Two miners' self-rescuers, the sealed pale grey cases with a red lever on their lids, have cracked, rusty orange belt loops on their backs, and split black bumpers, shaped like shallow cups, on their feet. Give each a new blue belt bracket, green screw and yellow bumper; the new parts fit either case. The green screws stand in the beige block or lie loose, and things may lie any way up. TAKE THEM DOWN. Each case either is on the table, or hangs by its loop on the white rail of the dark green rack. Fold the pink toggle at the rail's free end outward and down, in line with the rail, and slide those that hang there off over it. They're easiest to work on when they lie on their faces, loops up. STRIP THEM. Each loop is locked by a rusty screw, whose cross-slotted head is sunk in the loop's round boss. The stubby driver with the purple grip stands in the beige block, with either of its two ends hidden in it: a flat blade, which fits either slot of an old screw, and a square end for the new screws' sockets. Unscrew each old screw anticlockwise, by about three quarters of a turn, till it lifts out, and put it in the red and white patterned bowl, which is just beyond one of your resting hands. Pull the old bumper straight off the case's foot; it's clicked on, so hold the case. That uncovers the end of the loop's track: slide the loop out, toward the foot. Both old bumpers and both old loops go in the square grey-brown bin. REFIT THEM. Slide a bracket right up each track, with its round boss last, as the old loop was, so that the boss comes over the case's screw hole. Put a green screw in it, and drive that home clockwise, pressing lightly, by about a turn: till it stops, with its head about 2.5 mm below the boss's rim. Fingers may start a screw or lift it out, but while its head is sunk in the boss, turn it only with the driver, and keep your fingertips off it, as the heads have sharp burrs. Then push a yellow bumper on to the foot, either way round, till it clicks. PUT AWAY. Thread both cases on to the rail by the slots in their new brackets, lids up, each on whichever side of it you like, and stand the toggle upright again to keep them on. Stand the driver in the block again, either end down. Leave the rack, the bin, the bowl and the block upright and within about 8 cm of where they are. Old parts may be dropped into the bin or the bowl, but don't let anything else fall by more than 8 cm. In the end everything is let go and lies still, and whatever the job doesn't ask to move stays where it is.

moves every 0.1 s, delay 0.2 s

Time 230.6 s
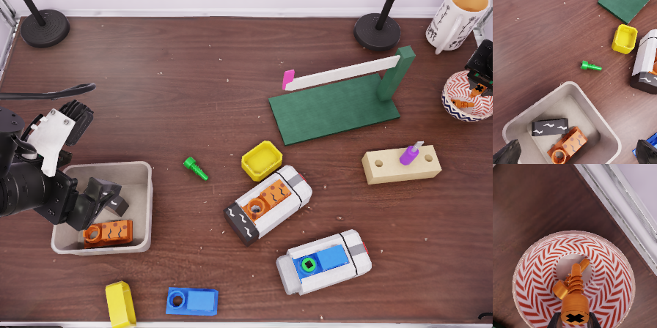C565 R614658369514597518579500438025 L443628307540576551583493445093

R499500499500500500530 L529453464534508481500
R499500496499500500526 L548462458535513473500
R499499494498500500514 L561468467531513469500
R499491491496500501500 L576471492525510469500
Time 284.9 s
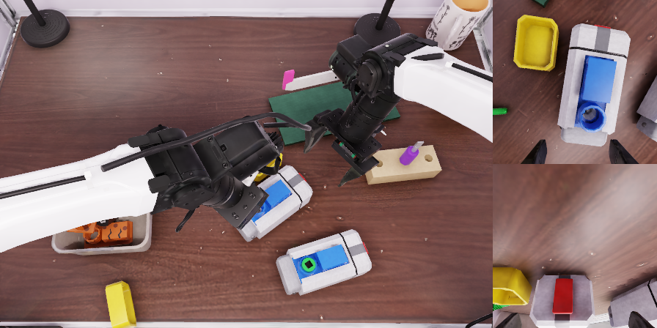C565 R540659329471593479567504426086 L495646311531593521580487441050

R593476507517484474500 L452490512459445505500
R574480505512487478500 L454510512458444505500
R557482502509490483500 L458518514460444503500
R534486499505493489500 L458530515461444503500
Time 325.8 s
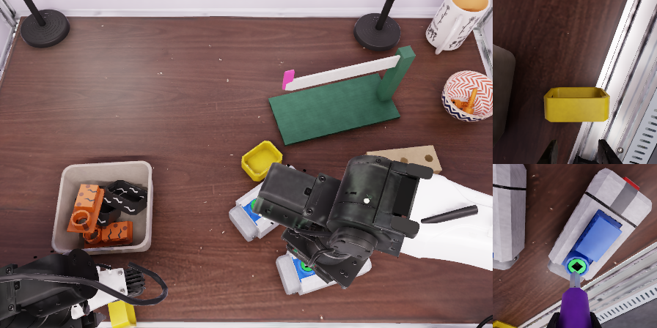C565 R523643281496600502577504436022 L443656263526596508532499405032

R502502500
hold
hold
R501501500500484499490
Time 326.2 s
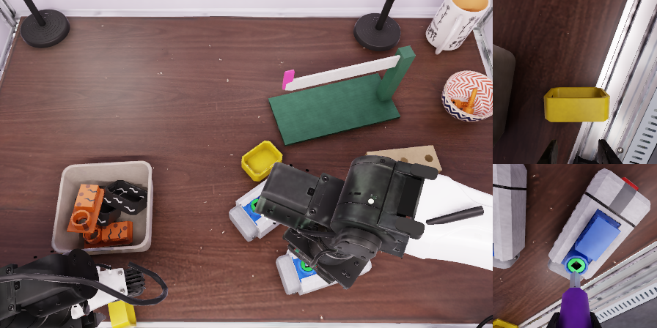C565 R523643281496600502577504437022 L443656263526596508532499405032

R501501500501469499490
R501501500502458498490
R501501500502453498490
R502501500502452498490
R502501500502451498490
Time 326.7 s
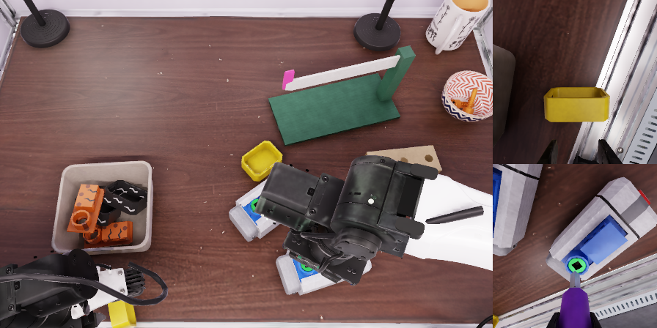C565 R523643281496600502593504463022 L443656263526596508532499405032

R502501501503440498490
R502501503503428498490
R502501503504419498490
R502501503504414498490
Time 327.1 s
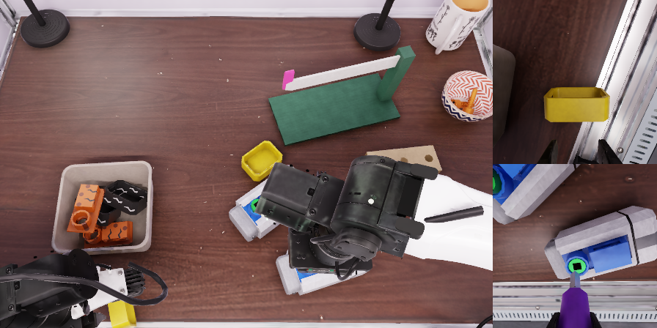C565 R523643280496600501599504515022 L443656263526596508532499405032

R501500502504411499490
R501500502504410499490
R501500502504410499490
R500500503504410499490
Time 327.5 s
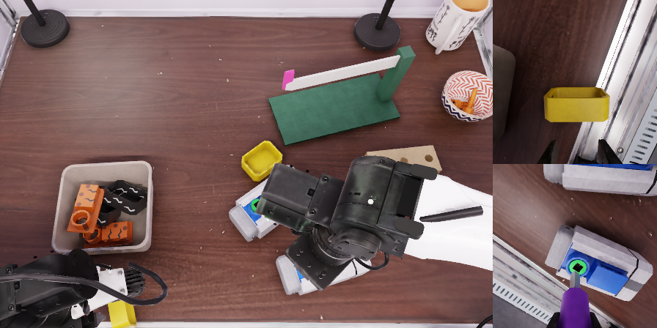C565 R524644280496600501557501582022 L443656263526596508532499405032

R500500503504410499490
R499500504505410500490
R499501505505417500490
R500501505505422500490
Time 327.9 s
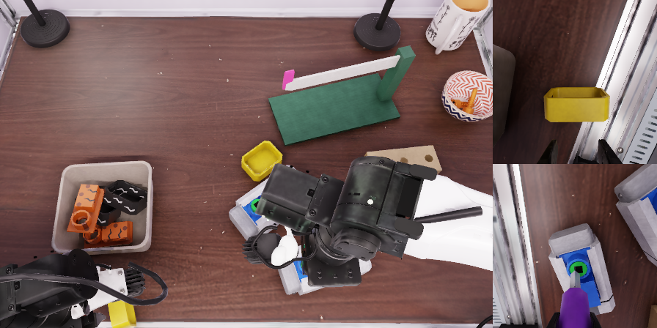C565 R524644279496600501477499597022 L443656263526596508532499405032

R500500505504445501490
R500499505503466501490
R499498506502483502490
R498498506502492502490
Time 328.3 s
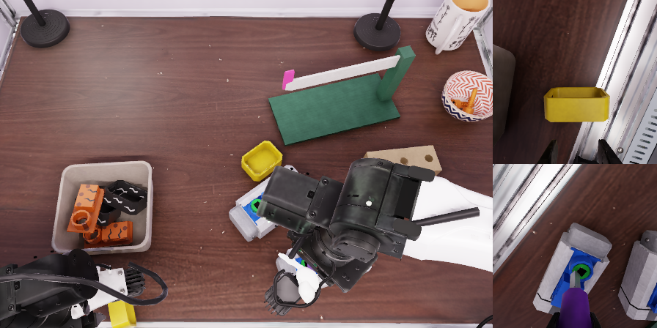C565 R526645279498600500425499566022 L443656263526596508532499405032

R498498506502496502490
R498498505502498502490
R498498505
R498499504
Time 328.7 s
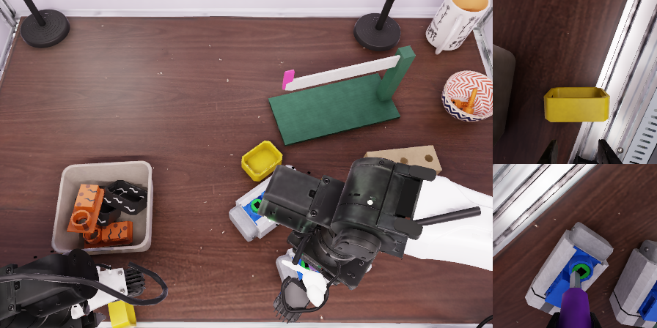C565 R526645280497600500420498560022 L443656263526596508532499405032

R499499502
hold
hold
hold
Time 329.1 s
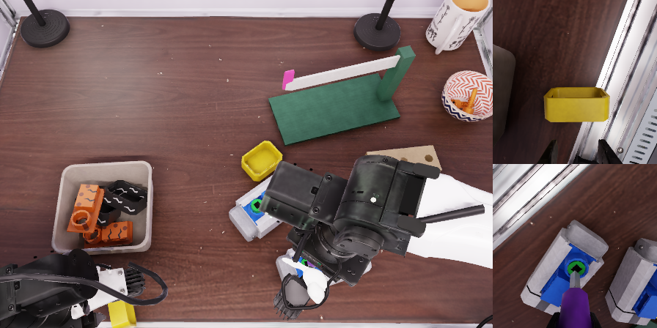C565 R526644280496600501420496560022 L443656263526596508532499405032

R499500500
R499501500
R499502500
R498503501499501499490
R498504501
R498505500
R497507500498501498490
R497508501498501497490
R497509501498501497490
R497510501498501496490
R496511501498501496490
R496512501498501496490
R496511501498501496490
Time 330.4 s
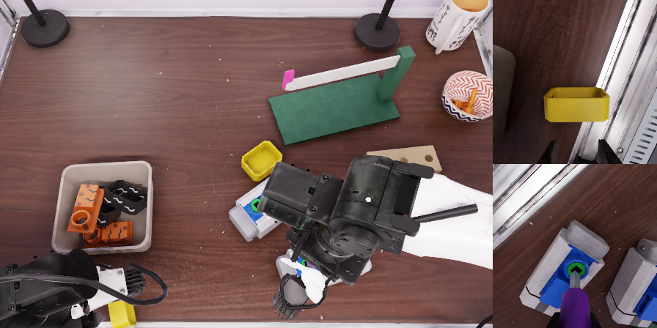C565 R525646281498600501420498560022 L443656263526596508532499405032

R496509501498501497490
R496509501498501497490
R496509501498501497490
R496509501498501497490
R496509501498501497490
R496509501498501497490
R496509501
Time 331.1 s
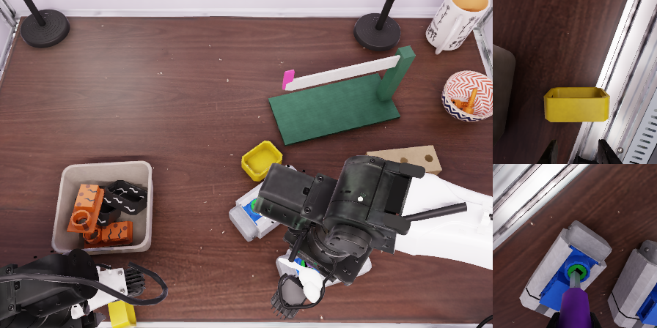C565 R525646281499600500420499560022 L443656263526596508532499405032

R497509501
R498509501
R498509501
R498509501
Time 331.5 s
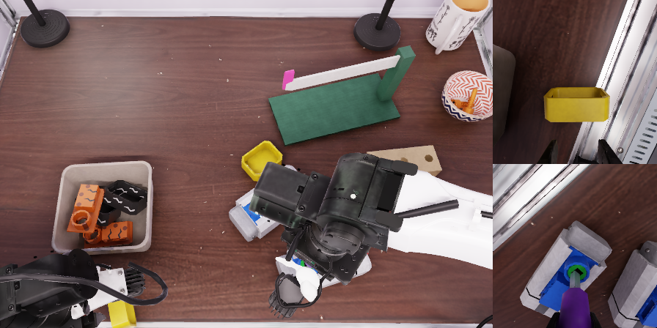C565 R525647281500600499420501560022 L443656263526596508532499405032

R498509501
R498509501
R498509501
R498509501
R498509501
R498507501500500500490
R499505501
R499500501501500502490
R500495500502500504490
R500494500502500504490
R501492500502500505490
R501492500502500505490
R501492500502500504490
R501492499502500504490
R502491499501500503490
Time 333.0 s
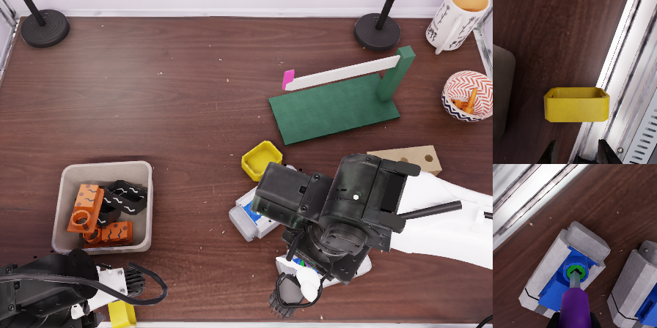C565 R524647281499600500420499560022 L443656263526596508532499405032

R503491498
R503491498
R503492498
R503494499
R502498499
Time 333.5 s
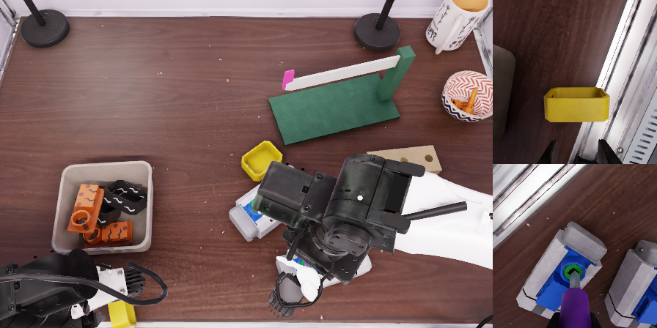C565 R525645281496600501420496560022 L443656263526596508532499405032

R502501499
R502502499
hold
hold
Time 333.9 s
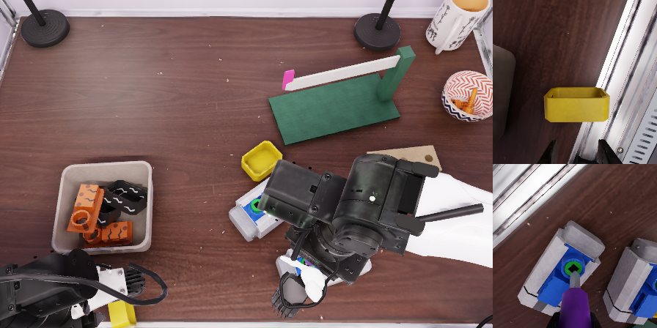C565 R525644281495600501420496560022 L443656263526596508532499405032

R500502500
R500502500
R500503500
R500505500499500498490
R499505500
R499506500
R498507501
R498508501499500497490
R498510501499500497490
R498511501498500496490
R498510501499500496490
R497511501498500496490
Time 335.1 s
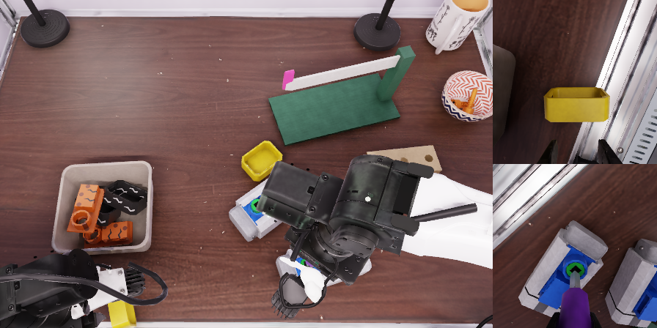C565 R525646281497600501420497560022 L443656263526596508532499405032

R496509501499500497490
R496510501499500497490
R496510501499500497490
R496510501499500497490
R496510501499500497490
R496510501499500497490
R496510501499500497490
R498510500499500497490
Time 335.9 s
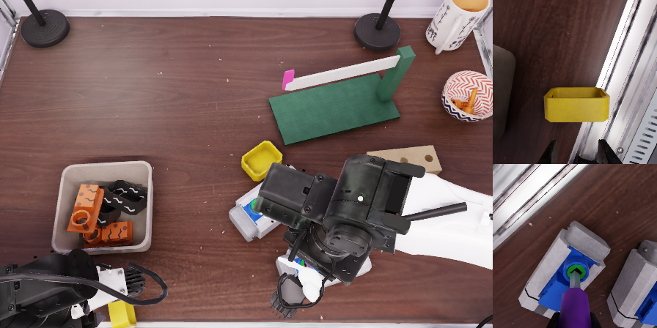C565 R525647281499600500420499560022 L443656263526596508532499405032

R498510500
R498510500
R498510500
R498510500
R498510500
R498510500
R498510500
R498508500499501498490
R499506500499502499490
R499501500500503501490
R500496499501503502490
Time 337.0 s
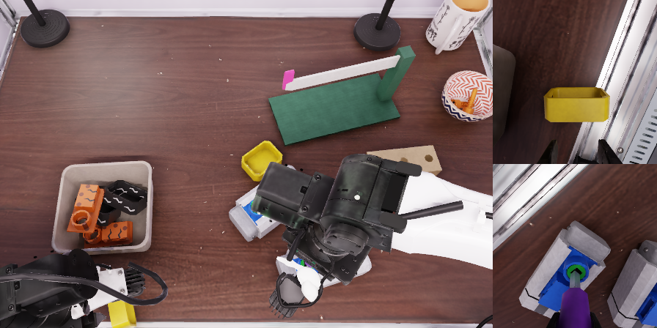C565 R525647281499600500420499560022 L443656263526596508532499405032

R500494499501503503490
R500492499501502503490
R500493499501501503490
R500493499501500503490
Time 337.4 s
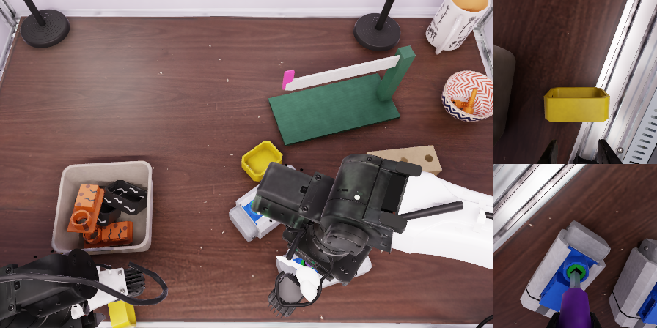C565 R525647281499600500422499562022 L443656263526596508532499405032

R500493499501500503490
R500493499501500503490
R500493500502500503490
R500493500502500503490
R500495500
hold
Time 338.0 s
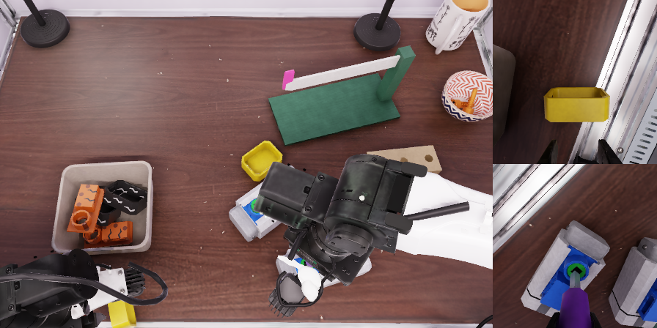C565 R525645281497600501422497562022 L443656263526596508532499405032

hold
R499502500
hold
hold
